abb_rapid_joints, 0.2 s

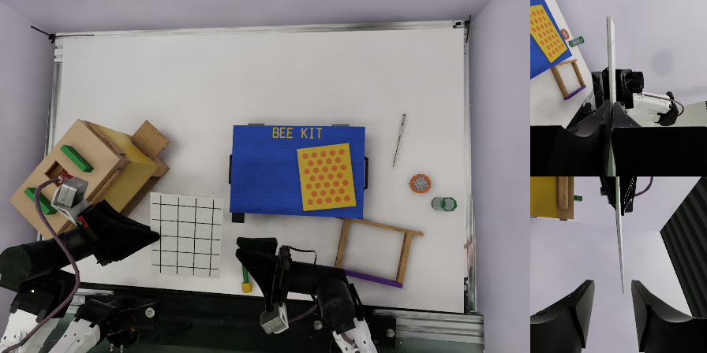R joints 26 64 15 71 -57 -87, 218 -73 270, 12 97 20, -28 -16 95, 40. L joints -15 60 41 21 51 -70, 251 85 317, 43 -90 1, -34 -15 93, 3. Camera 327 -194 896, 5 13 -99, 4 -99 -13
T_ROB_R: MoveAbsJ [25.7,64.0,15.1,70.8,-56.9,-86.8], vmax, fine, tool0;
T_ROB_R: g_MoveTo 39.9;
T_ROB_L: MoveAbsJ [-14.6,60.1,40.6,21.5,51.1,-69.8], vmax, fine, tool0;
T_ROB_L: g_MoveTo 2.8;

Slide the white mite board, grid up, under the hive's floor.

T_ROB_R: MoveAbsJ [25.0,66.3,17.5,71.3,-61.7,-90.3], vmax, fine, tool0;
T_ROB_R: g_MoveTo 38.8;
T_ROB_L: MoveAbsJ [-14.6,60.2,40.7,21.1,50.9,-69.5], vmax, fine, tool0;
T_ROB_L: g_MoveTo 0.0;
